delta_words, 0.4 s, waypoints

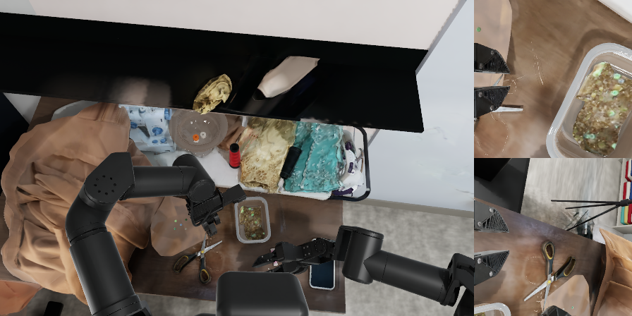R 89 1165 237, -70 71 -10, -13 1 99, 24. L -62 1234 380, 2 100 -1, 50 -2 -87, 18. Camera 1281, 2 89 46, 100 -2 0

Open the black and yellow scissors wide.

R right 5 up 4 away 1 tipleft 1 open 1 L right 6 down 5 away 8 tipaway 1 ccw 2 tipleft 1 close 1
